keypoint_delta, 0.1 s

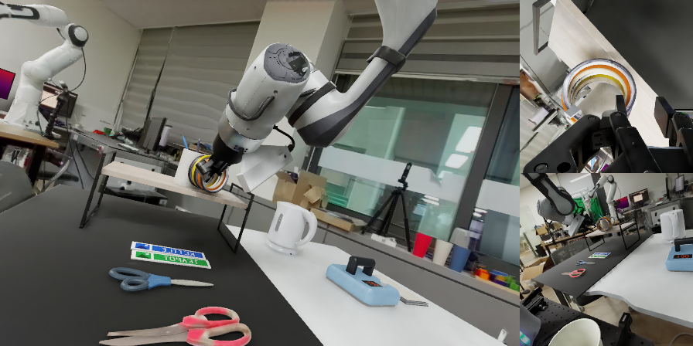R -107 38 618, -28 56 78, -49 61 -62, 34. Camera 264, 0 0 100, 95 -30 0

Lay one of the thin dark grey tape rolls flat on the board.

R495508509503496504499502498
